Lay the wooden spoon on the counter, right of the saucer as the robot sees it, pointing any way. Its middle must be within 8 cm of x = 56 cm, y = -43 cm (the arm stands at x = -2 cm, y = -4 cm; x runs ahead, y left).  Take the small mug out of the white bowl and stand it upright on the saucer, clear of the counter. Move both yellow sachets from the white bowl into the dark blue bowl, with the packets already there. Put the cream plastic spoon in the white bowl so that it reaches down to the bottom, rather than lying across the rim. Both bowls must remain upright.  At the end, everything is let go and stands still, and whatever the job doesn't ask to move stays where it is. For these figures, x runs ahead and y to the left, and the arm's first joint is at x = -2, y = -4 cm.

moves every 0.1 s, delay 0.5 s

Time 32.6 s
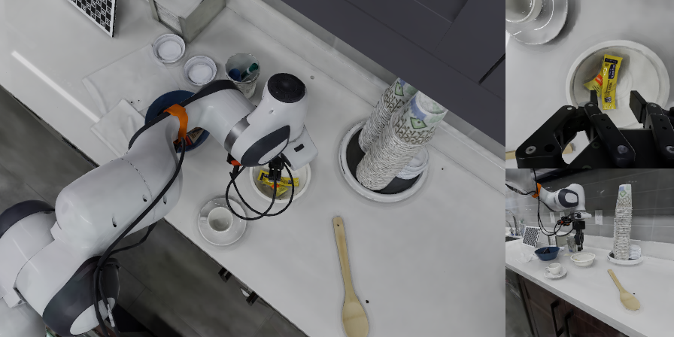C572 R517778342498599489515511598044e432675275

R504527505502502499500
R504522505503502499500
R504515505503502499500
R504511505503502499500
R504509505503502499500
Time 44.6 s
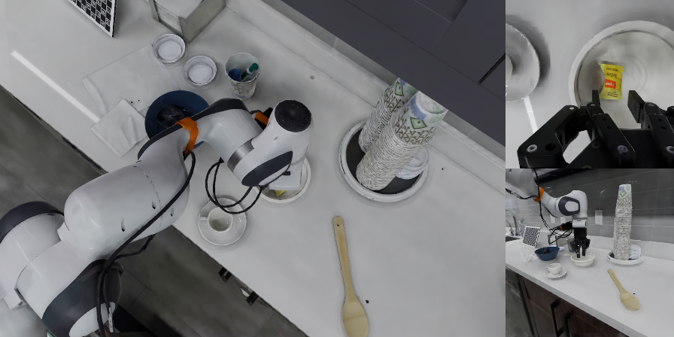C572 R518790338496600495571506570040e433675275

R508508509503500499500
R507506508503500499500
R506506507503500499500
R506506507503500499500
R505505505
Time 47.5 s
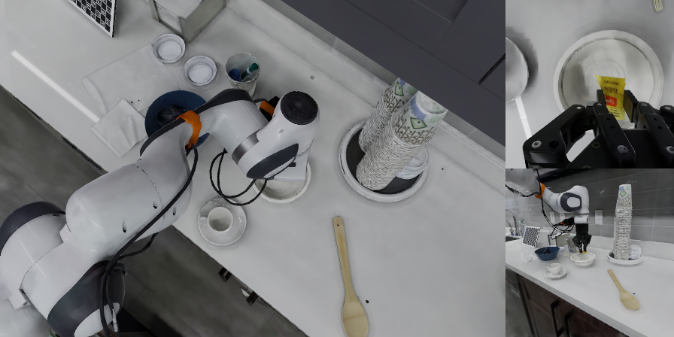C572 R521780344497600500572502570028e434675274

R498501498
R499503499
R500503501
R501501502
R502500503
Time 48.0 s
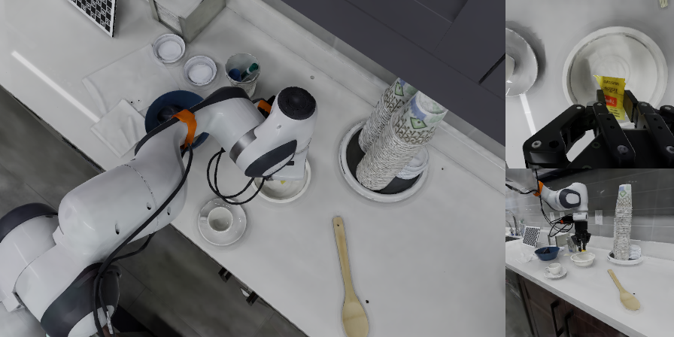C572 R520777341497600497572504570028e432674273

R503500502
R503500502
R503500502
R503500502
R503500502
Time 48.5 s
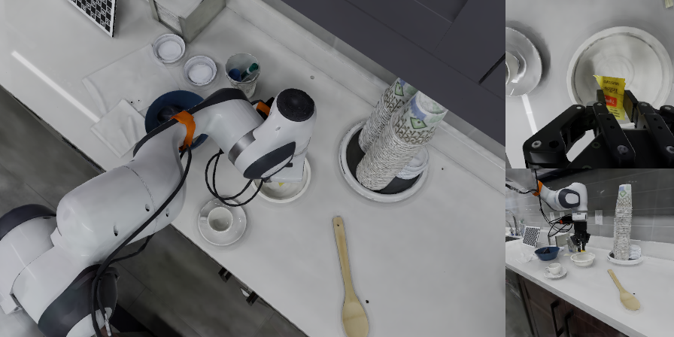C572 R519777341496600497572505570028e431673272

R493499506
R484498510
R461496519501500499490
R442494526
R423493531501500499490
R413491532502500499490
R410490531
R411490528502501499490
R413491526
R416491526502501499490
R427498522
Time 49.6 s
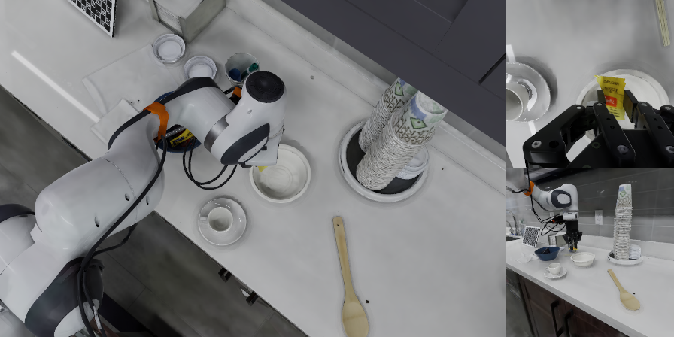C572 R501776353498600497571503570028e424669272

R438505519
R459519510501501499490
R476531505
R490540499
R498545498
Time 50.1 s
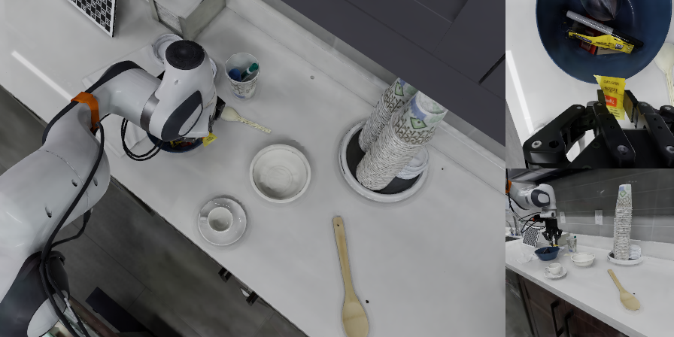C572 R467772367499600499571501570028e414665270

R501540499
R501534501
R500522502
R499512503
R498506503501501501514
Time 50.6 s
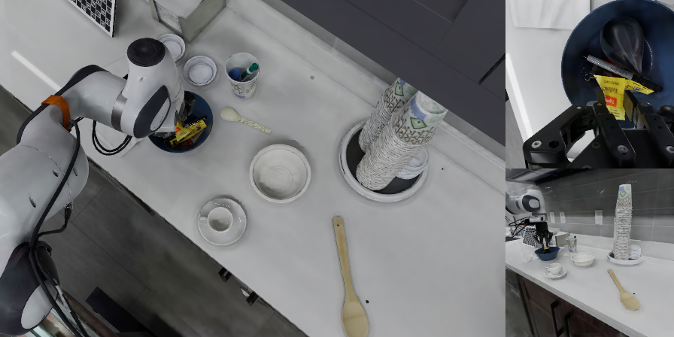C572 R456781370501600500571500570028e411665271

R498503503502501502511
R498503502501501502511
R498503502
R498503501
R498503501
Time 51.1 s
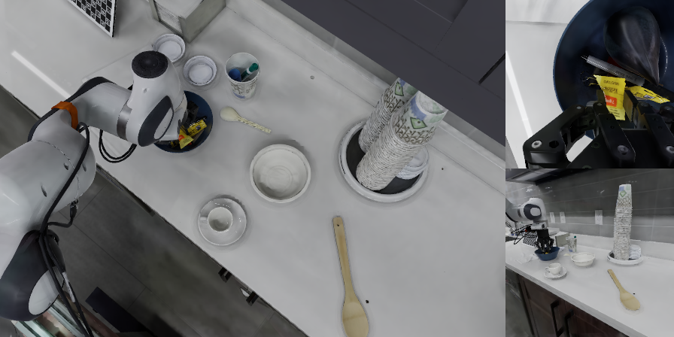C572 R457789369502600499571499570028e411667274

R499503501
R500502501
hold
hold
hold
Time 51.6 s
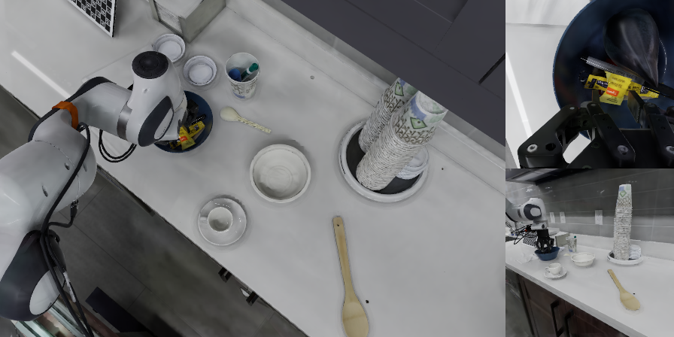C572 R456789370501600500572500570040e412667275

hold
hold
hold
hold
R500491501
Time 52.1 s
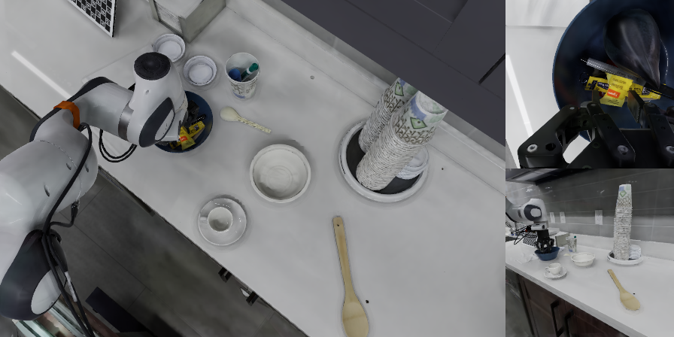C572 R456790370500600500572500569040e412667275

R500482501
R504466501500493500500
R507452500500485500500
R513453498499473500500
R518460497498463500500
R521475496497457499500
R523487497497454498500
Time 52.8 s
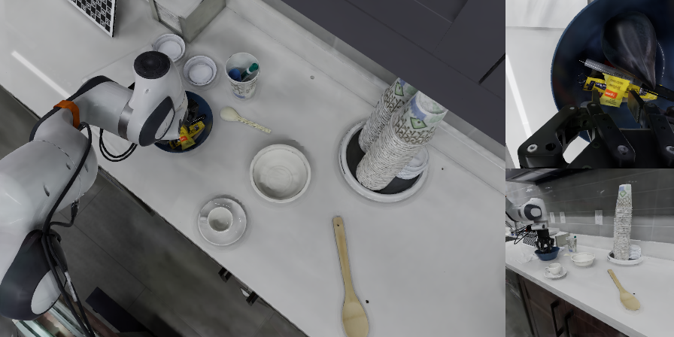C572 R456788371500600501571499570040e412667274

R522495498496453498500
R522500499496452498500
R523503501496452497500
R525504502496452497500
R525505503496452497500
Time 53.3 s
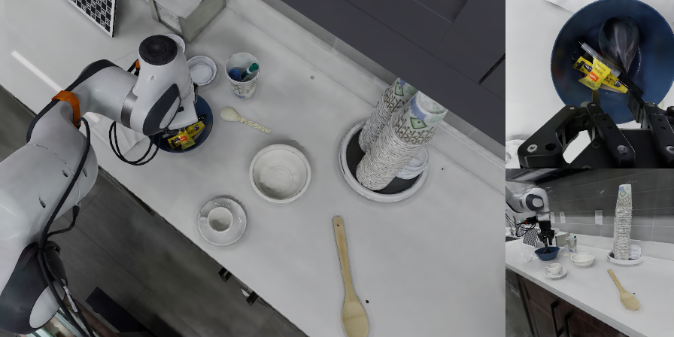C572 R463775374499600504533496594040e414665271

R526504503496452497500
R526504504496452497500
R527504504496452497500
R527504504496452497500
R527504504496452497500
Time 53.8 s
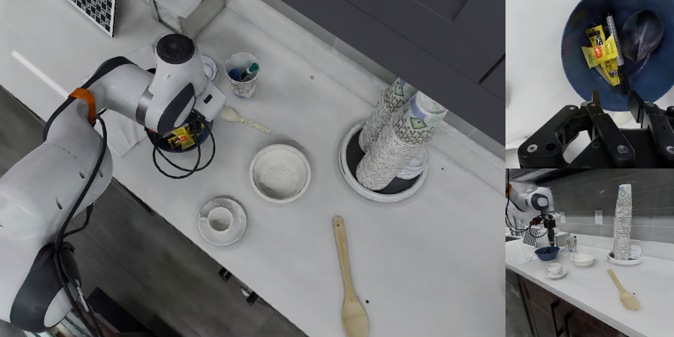C572 R470776375498600504472495596040e418668273

R527504504496452497500
R527504504496452497500
R526504504496452498500
R526504505496452498500
R527504505496452497500
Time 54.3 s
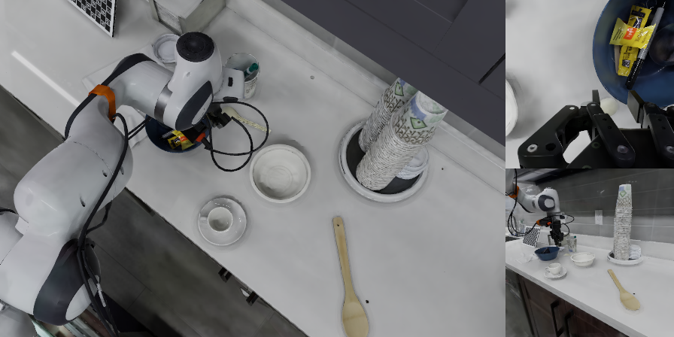C572 R479777378498600504421496562040e424672275

R527504505496452497500
R526504505497452497500
R526504506497452497500
R526504505497452497500
R526504505497452497500
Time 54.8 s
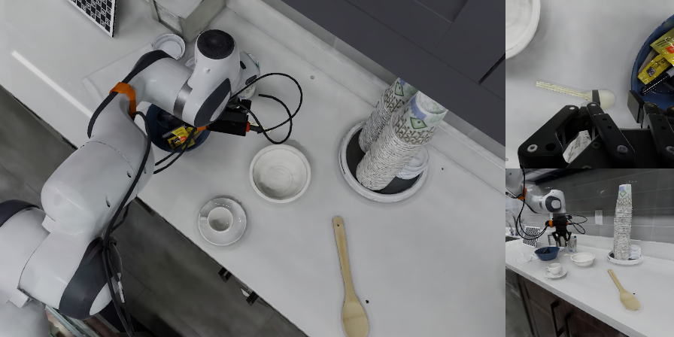C572 R487779380497600503400497504040e431677278

R526505506497452497500
R527505506497453497500
R524504506496460498500
R521504505496467498500
R515502504497479498500
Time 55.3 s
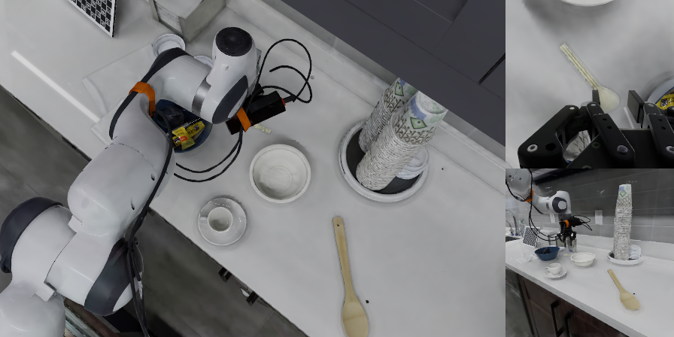C572 R494781382498600503416500445040e437682279

R510501503497488497500
R506500500497494497500
R503499499496497498500
R503498498496498498500
R503499497496499498500
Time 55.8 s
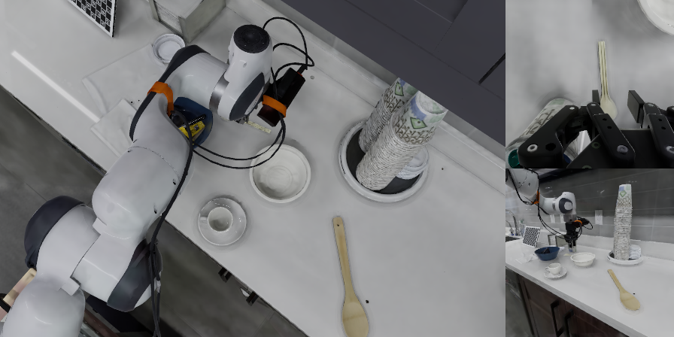C572 R501782384498600502452501412040e442688281

R503499498497500498500
hold
hold
hold
hold
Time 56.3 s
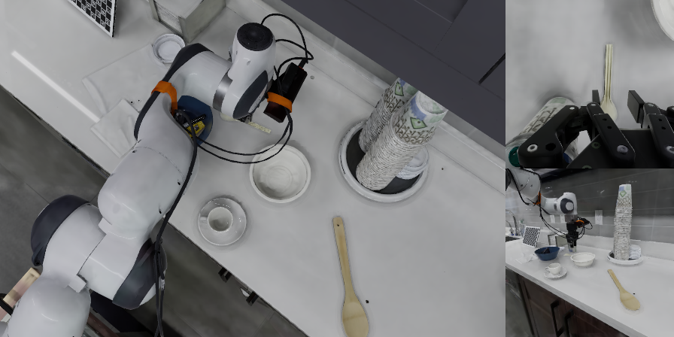C572 R502782384498600501456500410040e443691282

hold
hold
hold
hold
hold
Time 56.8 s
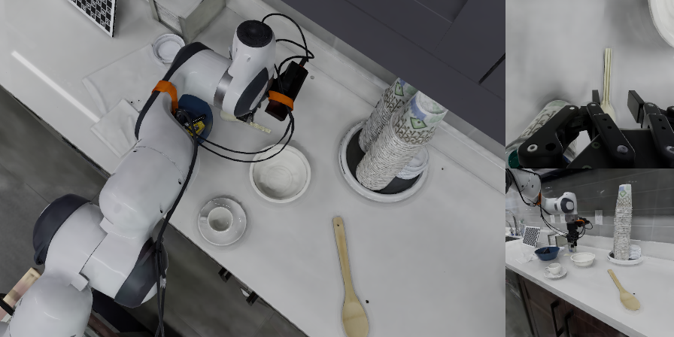C572 R503782384499600499457499410040e443691282

hold
R501508499
R502516499500499500500
R502531499
R502543499
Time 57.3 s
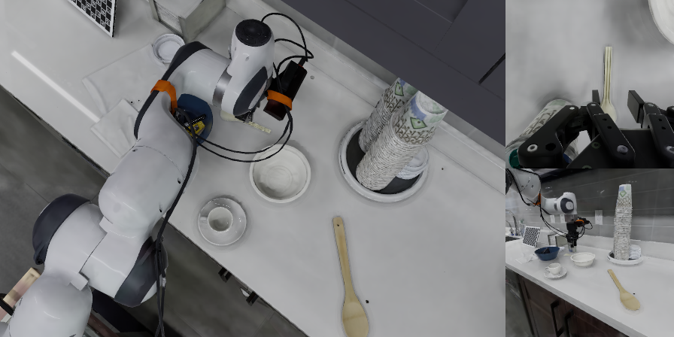C572 R503782384499600499456499410040e443692283

R503545501
R502542502502498499500
R501532502502498499494
R500522502502498498494
R500514502502498498491
R500509502503498498495
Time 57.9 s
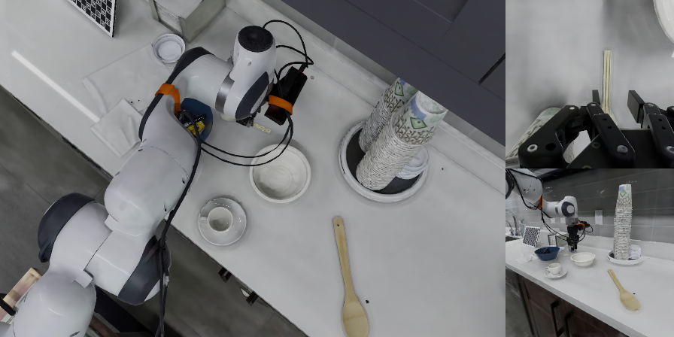C572 R503790383498600497456497410040e444694284

R500506501503499499494
R500507500
R499507499
R499507499
R499508499502499500474
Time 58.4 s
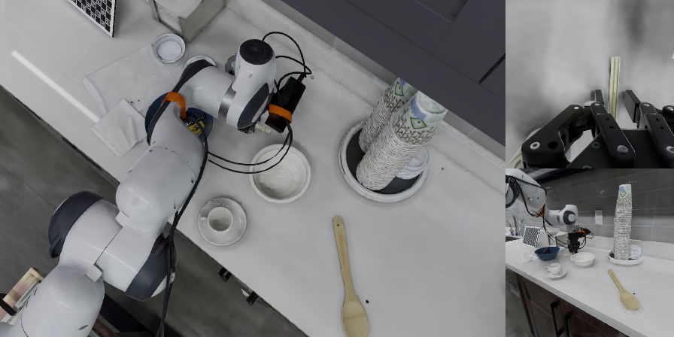C572 R504800383499600497457497410029e446699285

R499508499502499500474
R498508498501499500477
R497506496501499500487
R497506496501499500489
R497506496501499500489
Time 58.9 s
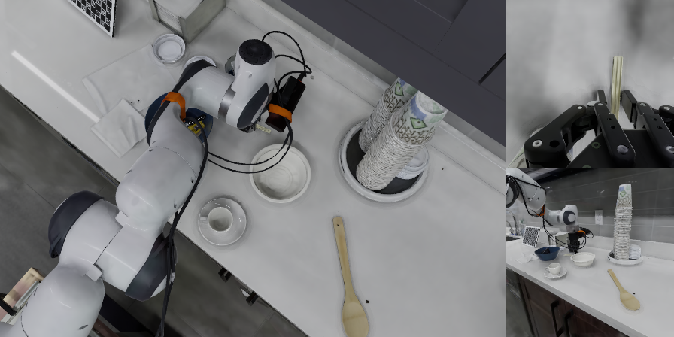C572 R504800384500600498457498410024e446699285

R497499496500499500489
R497492496
R497476496
R497460496
R497454496
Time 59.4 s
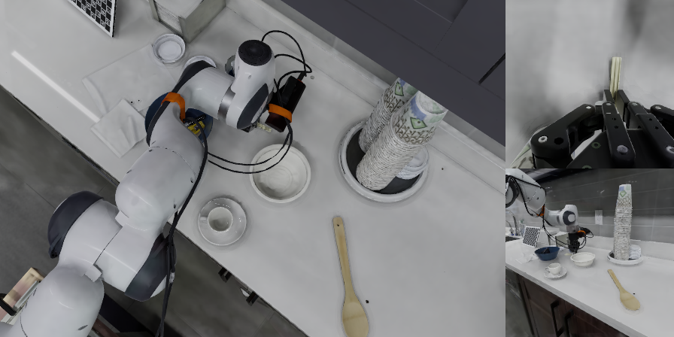C572 R504800384500600499457499410012e446698285

R496454495
R494466495
R494479496
R493489497499499503490
R493494497499499503490
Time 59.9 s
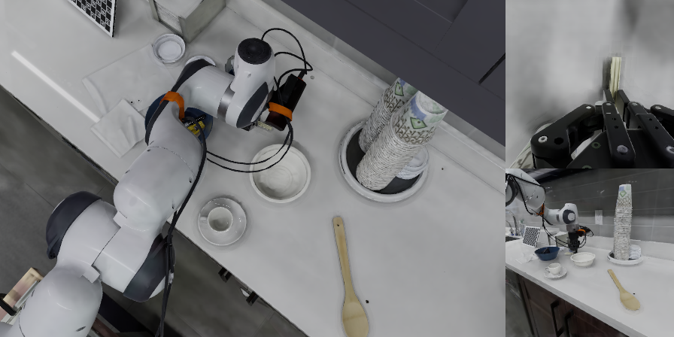C572 R505797384501600500457500410012e445697285

R494494497500499503490
R494494498
R494494498
R496494498
R497494498
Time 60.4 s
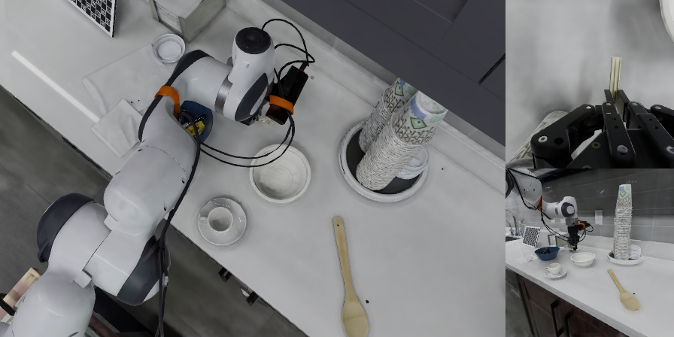C572 R505788384502600499457500410012e444693283

R499496499
R499498499
hold
R499502500
R499502499
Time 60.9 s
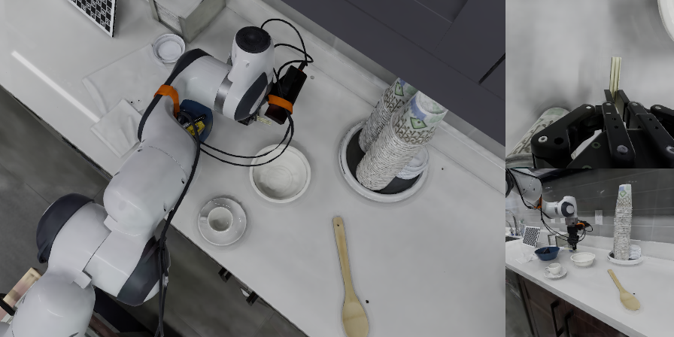C572 R504787383500600499457499410012e444693283

hold
hold
hold
hold
hold
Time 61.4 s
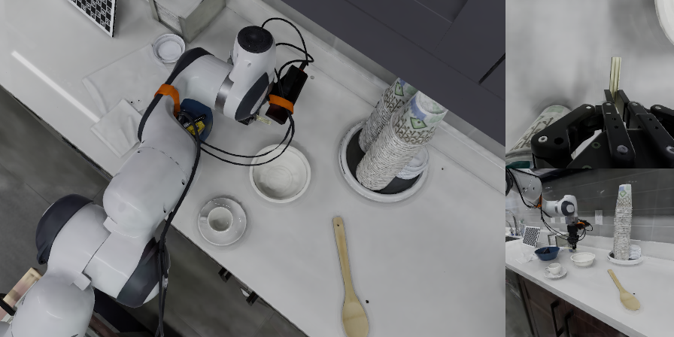C572 R503787383499600499457499410012e444692282

R506496493499500497490
R511493485498500495490
R523485466496500490490
R534479450494499485490
R543472435492499480490
R546468426491498478490
R545466422490498477490
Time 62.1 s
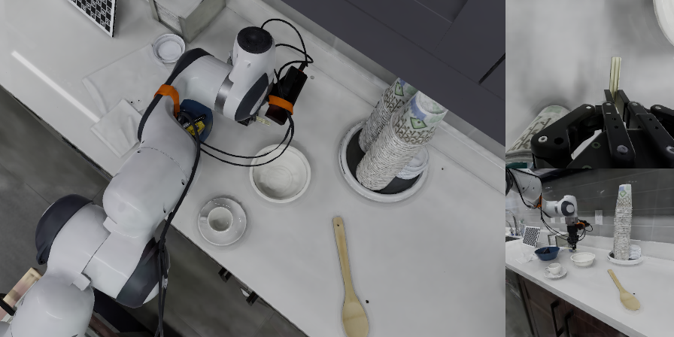C572 R503786382499600499457499410012e444691282

R543467422491499477490
R536478433493499480490
R530490444494499482490
R522511463496499487490
R517528479498499491490
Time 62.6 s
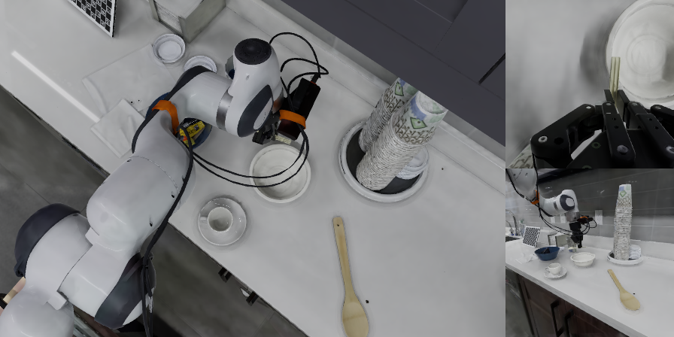C572 R519777360519598489459498409012e440680274

R513537492500499494490
R512539500501500495490
R512533505501500495490
R512527508501500496490
R512517510501499496490
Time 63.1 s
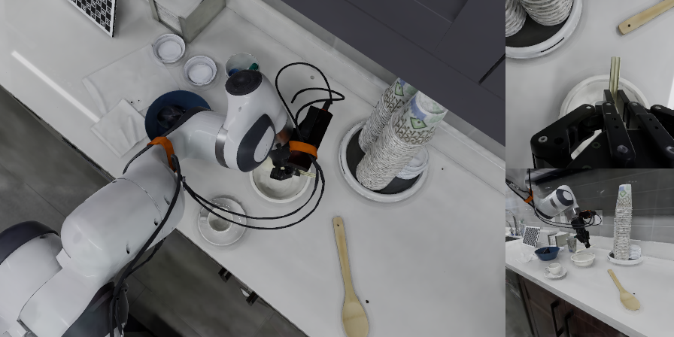C572 R530774339535592481459497409012e435671266

R512509511501499496490
R512503511501499495521
R512501510501500495521
R511501510501500495521
R511501510501499496511
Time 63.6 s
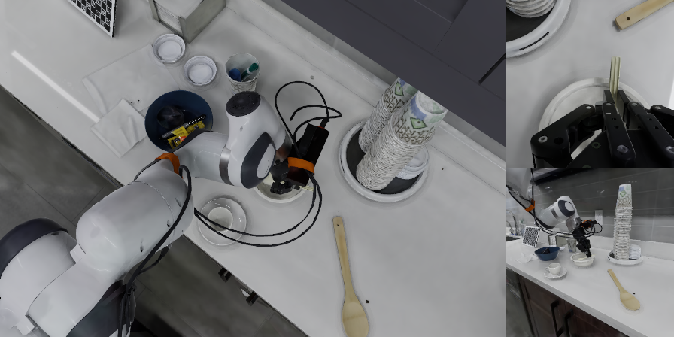C572 R530786336536591480459497409012e437673267

R510502509501499497500
R508502508
R506502506
R504501504
R502500502
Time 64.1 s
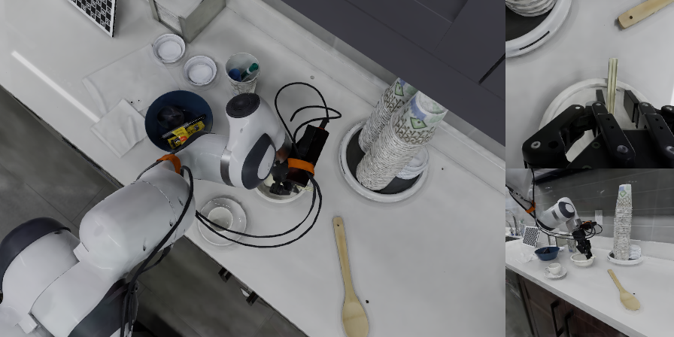C572 R531787336537591481459498409032e438673267

hold
hold
R498499499
R498499499
R498499499
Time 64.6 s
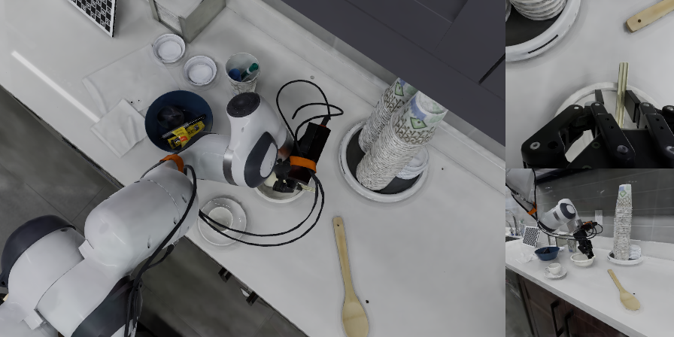C572 R533788338539590482459499409032e439675268

R498499499
R498499498
R499499498
R499499498
R498499498
R498499499
R498499499
R498499499
R498499499
R498499498
R498499498
R495493500
R492486501
R485470503499501500505
R478456504500501500505
R469447496500501501523
R462443487501501501519
R457449471501500502540
R456455460500500502530
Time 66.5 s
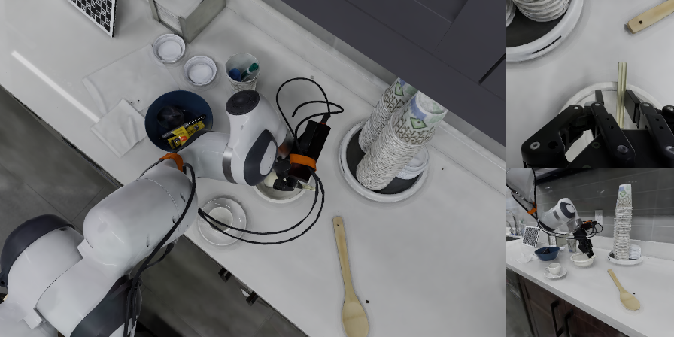C572 R533785339540590481459499409033e437673267

R461468460500500503530
R467478466500499503521
R477490478500499503512
R485498487500499503500
R490502494500499503500
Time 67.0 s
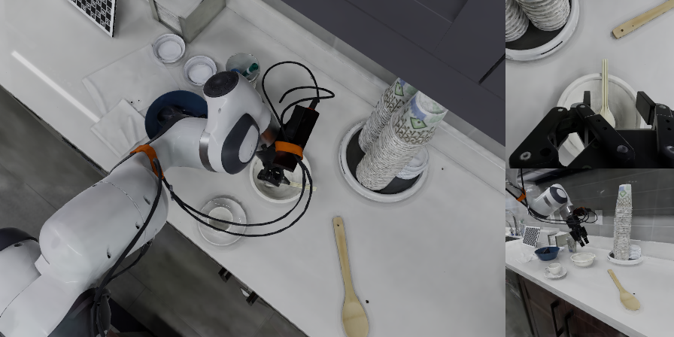C572 R523765336542589481459500409068e428665261

R494504498501499503500
R495503499
R496502500
R498500500
hold
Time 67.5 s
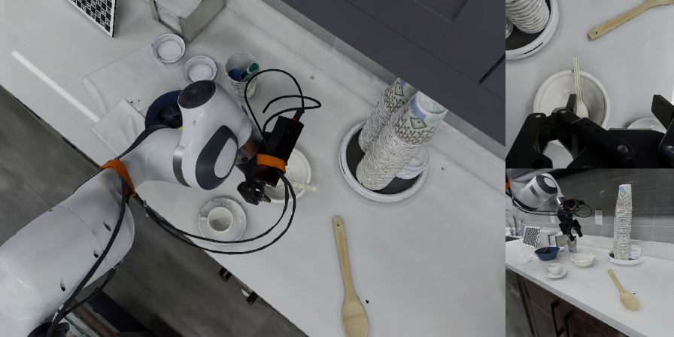C572 R516759328542589480458499409089e420658252

hold
hold
hold
R500501502
R500501502
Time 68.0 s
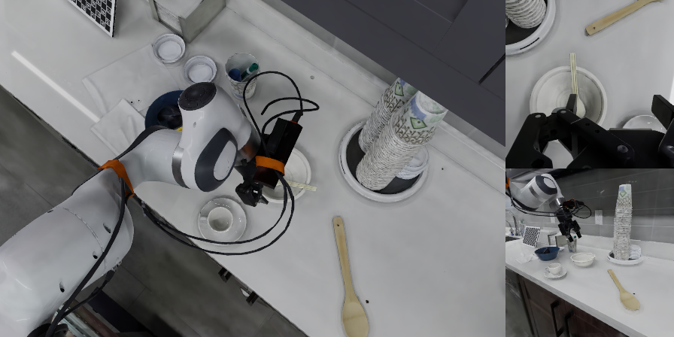C572 R515759328540590481459499409089e420658251

hold
hold
hold
hold
hold
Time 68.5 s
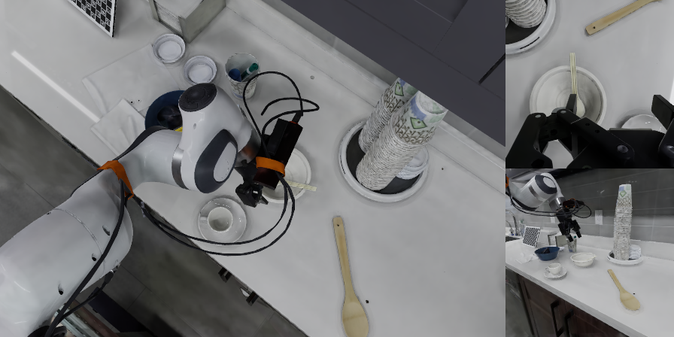C572 R515759328539590481459499409089e420658251

hold
hold
hold
hold
hold
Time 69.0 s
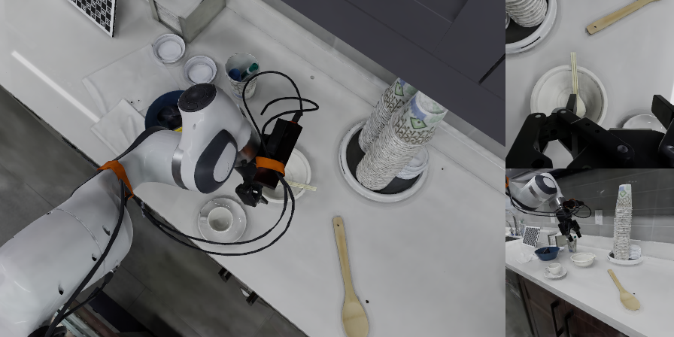C572 R515759328540590482459499409089e420658251

hold
hold
hold
hold
hold
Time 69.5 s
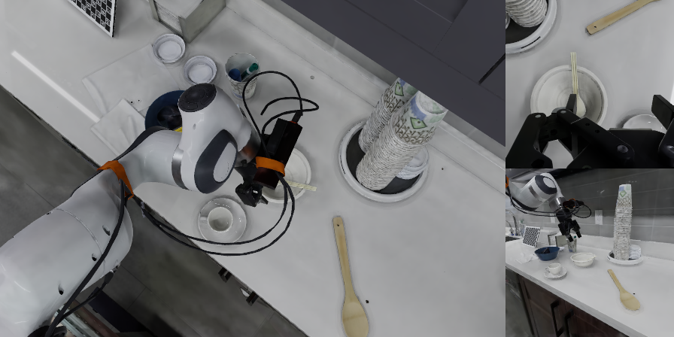C572 R515759328540590482459499409089e420658251

done
